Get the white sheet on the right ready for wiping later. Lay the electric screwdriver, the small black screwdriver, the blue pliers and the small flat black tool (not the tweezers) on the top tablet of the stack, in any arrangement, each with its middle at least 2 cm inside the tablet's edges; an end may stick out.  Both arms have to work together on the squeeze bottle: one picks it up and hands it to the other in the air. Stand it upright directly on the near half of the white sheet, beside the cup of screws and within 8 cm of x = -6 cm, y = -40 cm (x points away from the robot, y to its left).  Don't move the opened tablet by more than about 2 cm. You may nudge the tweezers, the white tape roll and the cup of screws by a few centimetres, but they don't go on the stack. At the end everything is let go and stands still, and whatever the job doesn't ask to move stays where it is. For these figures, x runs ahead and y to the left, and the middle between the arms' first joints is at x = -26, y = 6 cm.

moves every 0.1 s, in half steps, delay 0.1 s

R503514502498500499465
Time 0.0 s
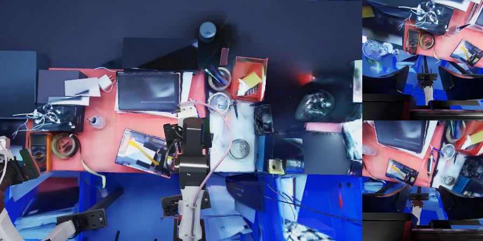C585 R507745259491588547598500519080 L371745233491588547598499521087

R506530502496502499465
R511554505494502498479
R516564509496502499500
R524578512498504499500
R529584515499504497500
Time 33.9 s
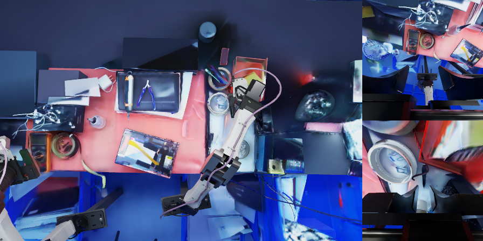C585 R562812288497598519598499519032 L371745233491588547598499521087

R498522492493500503500
R500520493493500503500
R500518493
R500520493494500501500
R499516494
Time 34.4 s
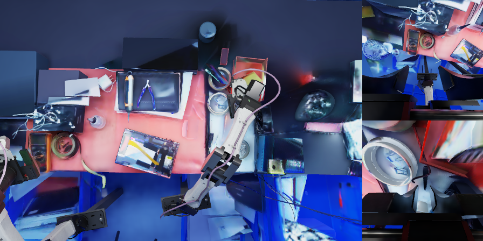C585 R562815287496599516598501519032 L371745233491588547598499521087

R500520493494500501500
R498524492493500503500
R498524492493500503500
R498524492493500503500
R498524492493500503500
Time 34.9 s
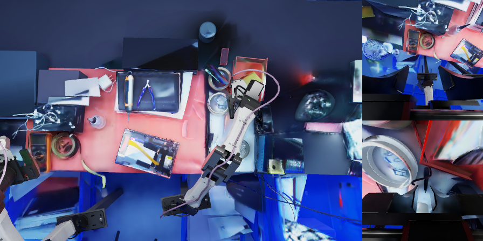C585 R561817286495599514598502519032 L371745233491588547598499521087

R498526492493500503500
R498532489492500504500
R500500500500500500500
hold
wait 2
R500502500500500500468
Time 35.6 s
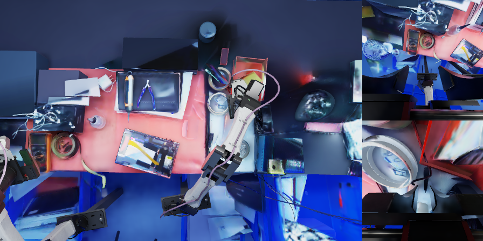C585 R561817286495599514598502519024 L371745233491588547598499521087

R500502500500500500468
R500502500500500500485
R500502500500500500492
R500502500500500500492
R500502500500500500492
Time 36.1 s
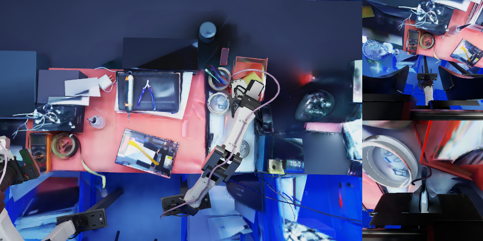C585 R561817286495599514598502519009 L371745233491588547598499521087

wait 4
R500492500
R500484500
R502478494
R502470490
R504462476504500498492
R505452465506500495492
R496424471506500495492
R492396490509500494492
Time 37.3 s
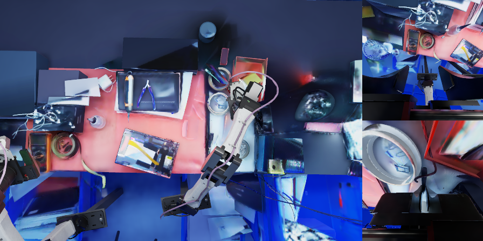C585 R559816282493599511598504520009 L371745233491588547598499521087

R484366506512502494492
R470344508509502494492
R427346510508504496492
R391356510507506497492
R360392502504508498492
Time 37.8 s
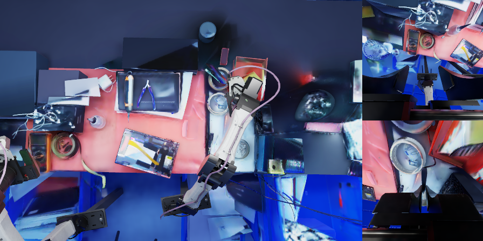C585 R548796288495599516597502523009 L371745233491588547598499521087

R353418505504512498492
R355436506507516497492
R359450507507520497492
R363454508507522497492
R366454514508524496492
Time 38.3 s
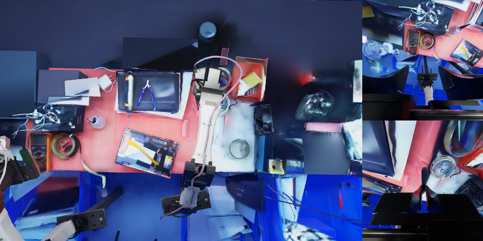C585 R514790292493598517597503523009 L371745233491588547598499521087

R375452518511524495492
R384450524513524495492
R411484523509522497492
R435520520503520495492
R471550517499518494492
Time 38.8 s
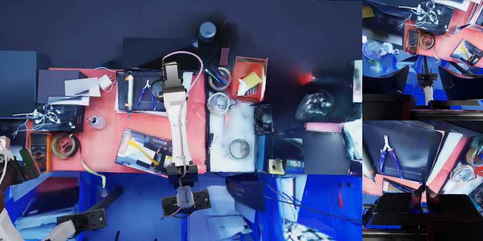C585 R490787295493598521598502520009 L371745233491588547598499521087

R494560520502516494492
R510550521506514495492
R511542527508512496492
R511526530512510496492
R512520528511508495492
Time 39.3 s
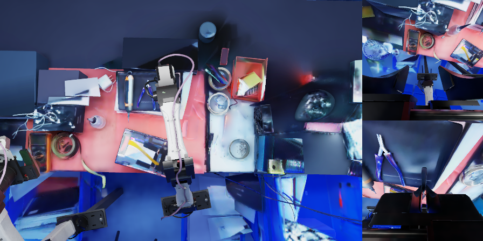C585 R489795296495598519599502516009 L371745233491588547598499521087

R512514521508508496492
R512506521508508496492
R515504517508508496492
R513504516508508496492
R514504515506508495492
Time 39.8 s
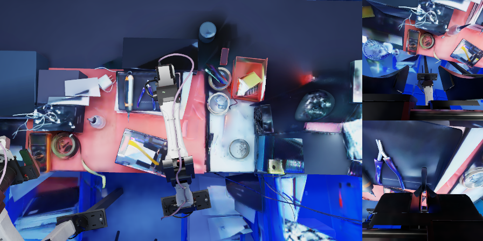C585 R489796297495598520599502515009 L371745233491588547598499521087

R514504515505506496492
R511502512505506496492
R507502507
R507502505
R504502501
